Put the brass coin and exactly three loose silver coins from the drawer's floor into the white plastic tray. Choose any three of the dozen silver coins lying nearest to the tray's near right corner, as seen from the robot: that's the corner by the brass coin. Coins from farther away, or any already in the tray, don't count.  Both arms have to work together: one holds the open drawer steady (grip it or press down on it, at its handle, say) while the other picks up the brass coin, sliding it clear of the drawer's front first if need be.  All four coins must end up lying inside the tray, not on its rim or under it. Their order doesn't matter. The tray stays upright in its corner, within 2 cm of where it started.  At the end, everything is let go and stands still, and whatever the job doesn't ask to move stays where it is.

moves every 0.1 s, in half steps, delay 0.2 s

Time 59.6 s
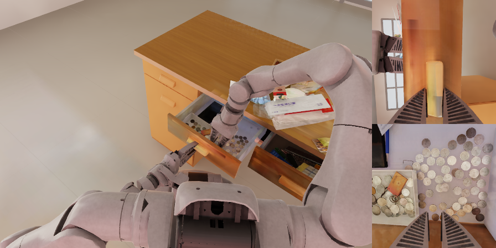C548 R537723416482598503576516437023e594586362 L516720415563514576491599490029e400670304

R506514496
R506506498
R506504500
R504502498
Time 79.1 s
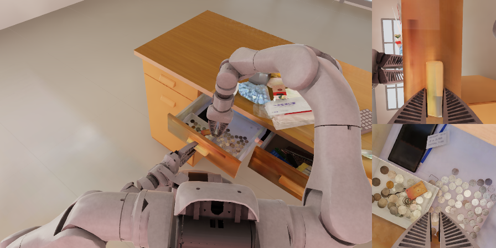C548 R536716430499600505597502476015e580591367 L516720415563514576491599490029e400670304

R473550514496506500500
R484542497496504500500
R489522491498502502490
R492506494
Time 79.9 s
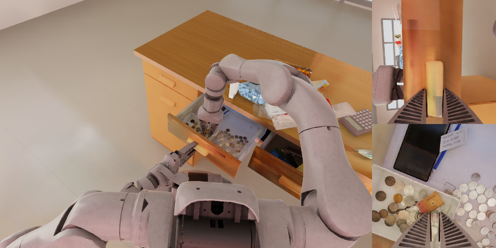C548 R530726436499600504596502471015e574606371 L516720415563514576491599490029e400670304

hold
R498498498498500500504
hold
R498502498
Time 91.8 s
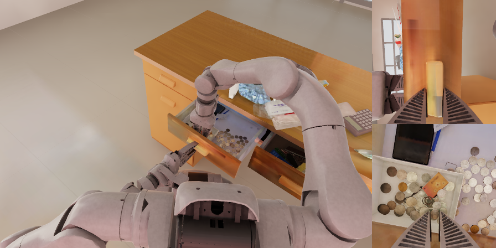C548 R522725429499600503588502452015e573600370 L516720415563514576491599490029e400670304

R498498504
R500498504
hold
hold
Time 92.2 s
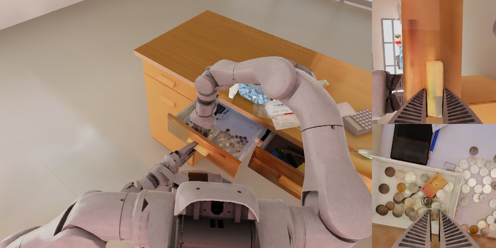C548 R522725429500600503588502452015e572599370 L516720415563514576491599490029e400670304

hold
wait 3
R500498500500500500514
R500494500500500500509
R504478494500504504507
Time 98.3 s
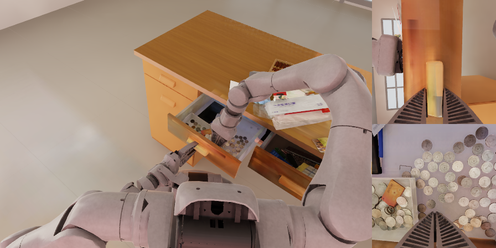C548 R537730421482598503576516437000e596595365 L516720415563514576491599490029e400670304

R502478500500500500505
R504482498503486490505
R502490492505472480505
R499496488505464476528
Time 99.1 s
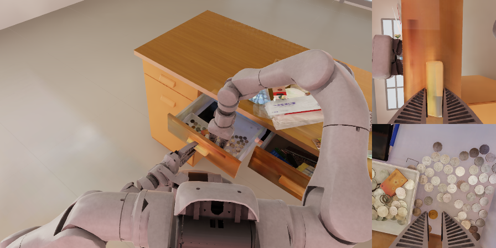C548 R539729418498600503590503456026e588592366 L516720415563514576491599490029e400670304

R500496506
R500496506
R500496504
R500496504
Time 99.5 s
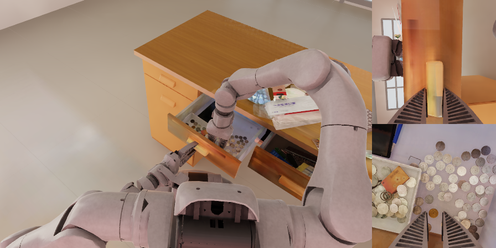C548 R539729418500600503591502458027e586592367 L516720415563514576491599490029e400670304

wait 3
R498504502
R496508502
R498512500
R498514498
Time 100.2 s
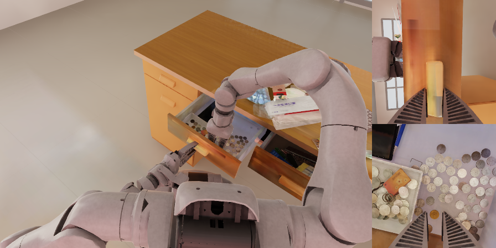C548 R539728419500600504591502458027e586591367 L516720415563514576491599490029e400670304

R498512498
R498510498
R500508498
R500508498
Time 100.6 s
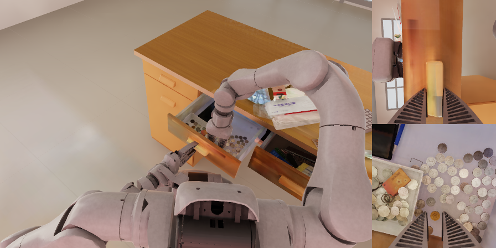C548 R538729420500600504591502458027e586593367 L516720415563514576491599490029e400670304

R500508498
R500508498
R500506498
R500506498
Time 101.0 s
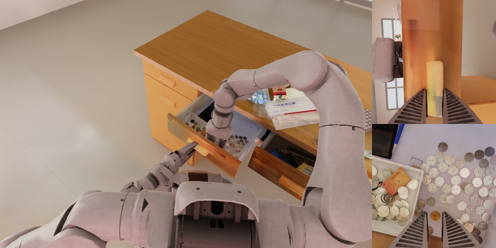C548 R538730419500600504591502458027e586593367 L516720415563514576491599490029e400670304

R500506498
R502504500
hold
hold
R500502500
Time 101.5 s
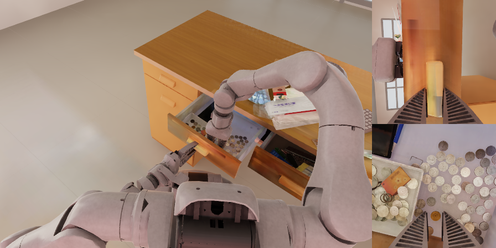C548 R538731419499600504591502458027e586593367 L516720415563514576491599490029e400670304

R500504500
hold
hold
R500502500500502500485
R500502500500502500485
R502500500500502500490
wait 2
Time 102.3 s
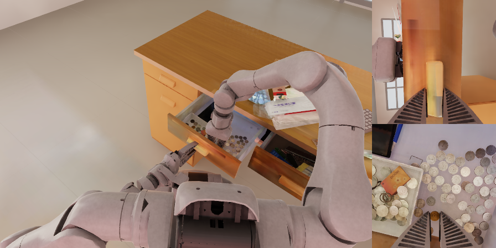C548 R538731419499600504591502458016e586593367 L516720415563514576491599490029e400670304

hold
R502498500500500500506
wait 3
R502484500
R502470500
R496444504500502500490
R486426505
R461440524500506502490
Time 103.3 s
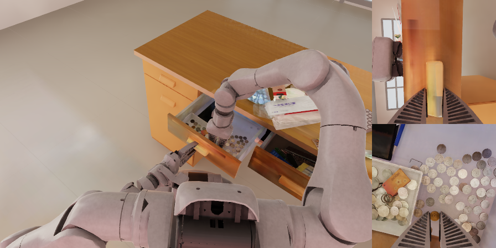C548 R539728420500600504591502458016e586592367 L516720415563514576491599490029e400670304

R444464541500510502490
R434486546498510502490
R434500542498510500490
R436520536498510500490e437554520
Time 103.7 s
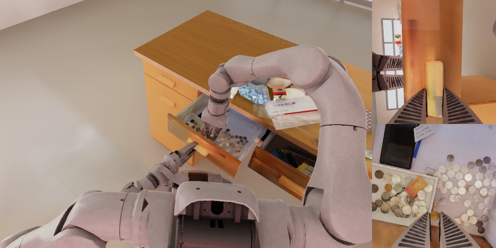C548 R532718426500600505588503453016e582591367 L516720415563514576491599490029e400670304

R442536531498510502490e437562518
R465538514
R482536497498502500490
R494520492
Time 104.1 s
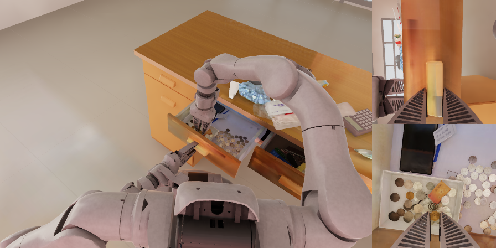C548 R521721434499600505585503447016e572601371 L516720415563514576491599490029e400670304

R496506496
hold
hold
hold
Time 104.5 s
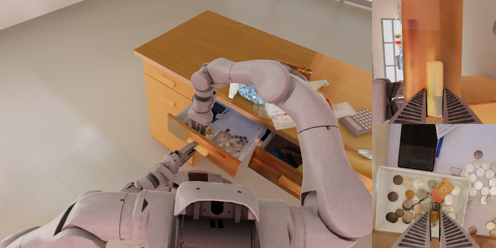C548 R520725434500600504585502447016e570604371 L516720415563514576491599490029e400670304

hold
hold
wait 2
R498498500500500500514 L502500500500500500516
R498494500500500500508 L502500500500500500516
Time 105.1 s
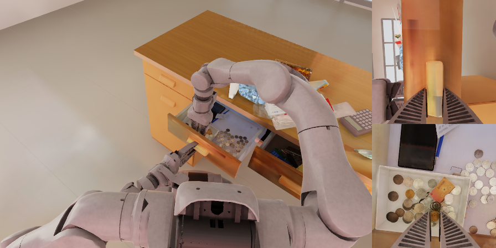C548 R520725433500600504585503447016e570604371 L516720415563514576491599490029e400670304

R500474500498504500506 L496498496500500500511
R500454502498506500500 L490496493
R504430504500508502500 L475492475
R508414502500510502500 L464488460
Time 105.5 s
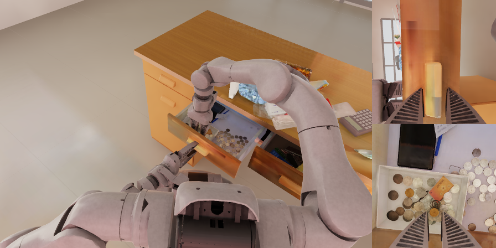C548 R519722433500600503584502445024e571602371 L516720414564514576491599489043e400669303

R518408497498512500500e507430482 L459492450
R524408495498512500500e507428478 L459496448
R522426495500506498500 L466498458
R516442495500504500500 L474500467
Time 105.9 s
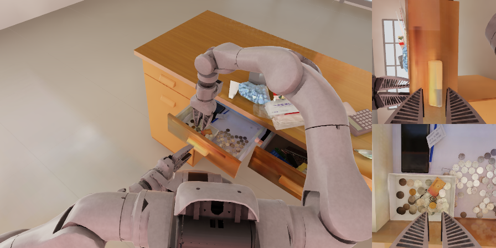C548 R522707432498600501579502438024e573593369 L509718407564513576491599490043e395662300

R512470497 L487498485
R506486500 L494498494
R502496498 L496494502
R502498496 L498494504
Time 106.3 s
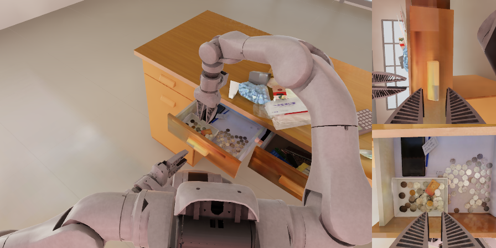C548 R524698432498600502577502436024e574586366 L505718401564515576491599489043e392657298

L498494504
L498494506
L498494504
L498496502
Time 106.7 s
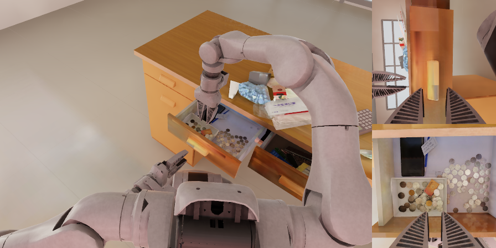C548 R525698432499600501577502436024e574586366 L505718401564514576491599489043e392656298

hold
hold
hold
hold
hold
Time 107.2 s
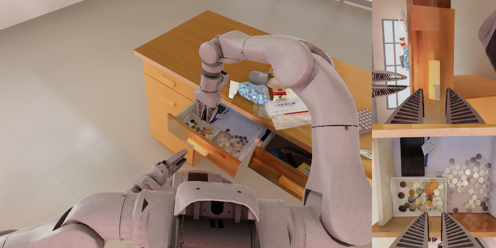C548 R525698432499600501577502436024e574586366 L505718401564514576491599489043e392656298

hold
hold
hold
hold
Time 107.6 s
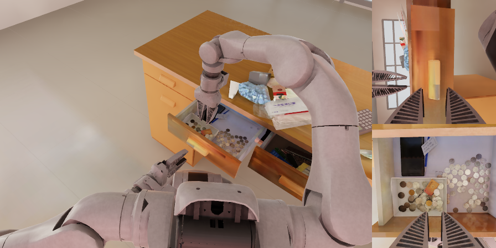C548 R525698432499600501577502436024e574586366 L505718401564514576491599489043e392656298

hold
hold
hold
hold
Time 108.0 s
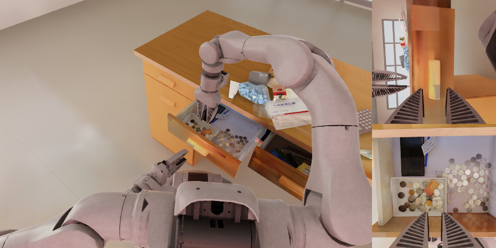C548 R525698432499600501577502436024e574586366 L505718401564514576491599489043e392656298

done
